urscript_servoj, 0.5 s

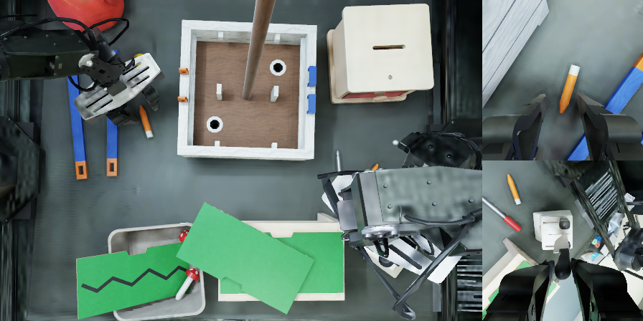R joints 4 -2 8 20 108 135, -92 -209 228, -29 -45 -85, -54 -65 53, 18. L joints 31 6 38 -18 45 -81, 111 174 21, -18 -13 -97, -56 83 -1, 35. Camera -2 3 701, 3 -3 -100, 0 -100 3
servoj([0.0621, -0.0263, 0.1330, 0.3475, 1.8764, 2.3649]) # right
rq_move(183) # right
servoj([0.5360, 0.1081, 0.6570, -0.3197, 0.7878, -1.4199]) # left
rq_move(116) # left

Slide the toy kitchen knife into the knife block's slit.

servoj([0.0715, -0.0395, 0.1689, 0.3451, 1.8483, 2.3610]) # right
rq_move(255) # right
servoj([0.5367, 0.1113, 0.6680, -0.2974, 0.7776, -1.4133]) # left
rq_move(113) # left
